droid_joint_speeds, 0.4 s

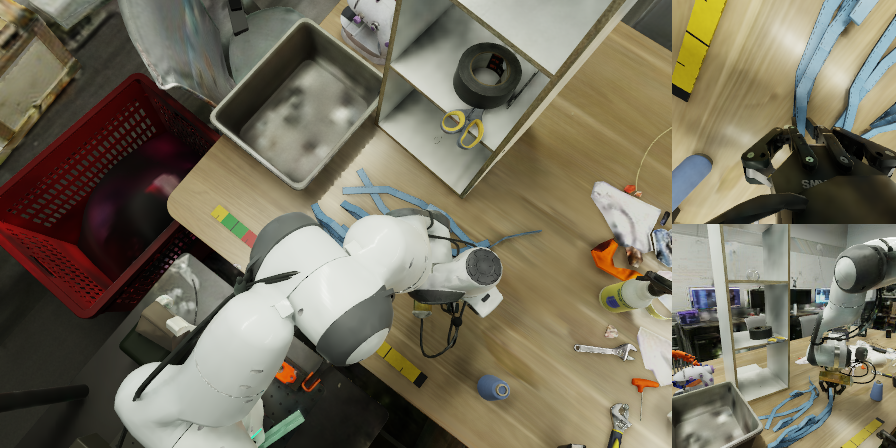R joints 0 46 -18 -117 37 158 7, 525 -207 35, -1 0 -100, 81 58 -1, 19. Camera 224 -94 1320, 19 15 -97, 64 -77 1

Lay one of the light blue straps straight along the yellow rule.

[0.04, -0.09, -0.05, -0.04, -0.04, -0.05, 0.03, 1.00]
